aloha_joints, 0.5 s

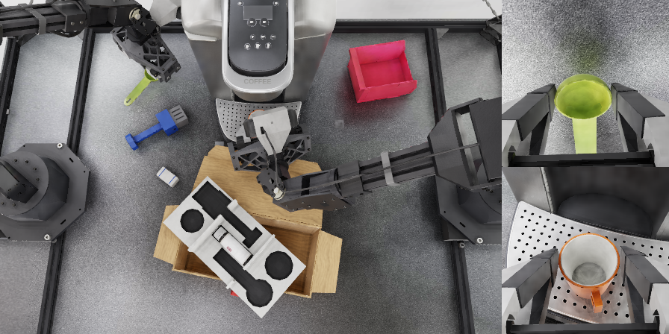R joints 6 29 15 -73 64 127, 139 1 86, 84 22 -50, 26 -96 1, 45. L joints 52 16 26 0 51 1, 281 240 31, -2 1 -100, -63 -78 0, 41. Camera -165 1 815, 27 2 -96, 1 -100 -2
[0.909, 0.275, 0.451, -0.005, 0.885, 0.025, 0.57, 0.097, 0.500, 0.261, -1.282, 1.117, 2.208, 0.63]

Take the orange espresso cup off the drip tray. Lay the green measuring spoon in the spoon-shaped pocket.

[0.802, -0.161, 0.682, -0.001, 1.005, 0.074, 0.43, 0.257, 0.300, 0.288, -1.198, 1.261, 2.069, 0.47]
